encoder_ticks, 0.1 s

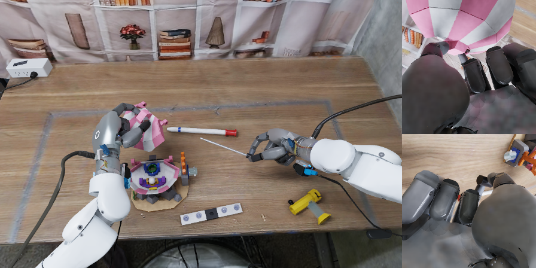R joints -48 -88 -28 -133 45 -32 1, 459 -182 133, -12 67 -74, -82 35 45, 12, tips -43 -153 230, -43 -173 230, -14 -138 140, 5 -143 133, 21 -150 124. L joints 60 37 30 -136 8 52 34, 547 111 232, 60 -60 -53, 70 71 -1, 18, tips -63 154 218, -63 183 219, -32 150 130, -10 154 129, 2 168 110. Camera 34 -9 875, 57 -4 -82, -7 -100 0
1504,1044,1725,531,2558,1679,2061,12,-43,-153,230,-43,-173,230,-14,-138,140,5,-143,133,21,-150,124,2728,2470,2395,495,2134,2637,2434,18,-63,154,218,-63,183,219,-32,150,130,-10,154,129,2,168,110

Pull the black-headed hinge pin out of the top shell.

1425,1045,1750,588,2440,1771,2066,3,-43,-153,230,-43,-173,230,-14,-138,140,5,-143,133,21,-150,124,2728,2470,2395,495,2134,2637,2434,11,-63,154,219,-63,183,219,-32,150,130,-10,154,129,2,168,110
